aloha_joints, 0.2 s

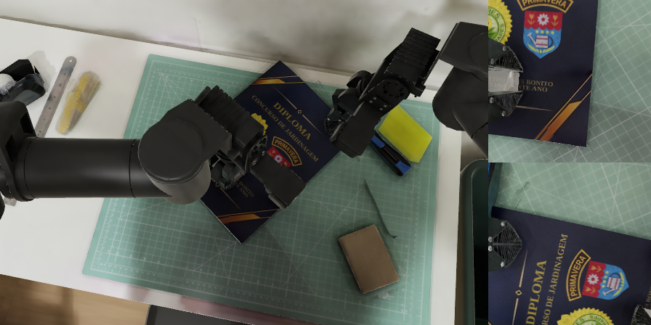R joints -62 -32 69 -69 25 -33 74, 498 -91 30, -1 21 -98, 40 90 19, 0. L joints -58 34 -85 -116 -34 48 -89, 368 72 27, 0 0 -100, -85 53 0, 27. Camera 157 15 783, 30 6 -95, 18 -98 0
[-1.012, 0.601, -1.488, -2.022, -0.599, 0.832, -1.551, 0.25, -1.081, -0.551, 1.199, -1.196, 0.430, -0.580, 1.283, 0.00]

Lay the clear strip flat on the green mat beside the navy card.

[-1.031, 0.604, -1.505, -2.028, -0.575, 0.843, -1.537, 0.17, -1.081, -0.551, 1.199, -1.196, 0.430, -0.580, 1.283, 0.00]
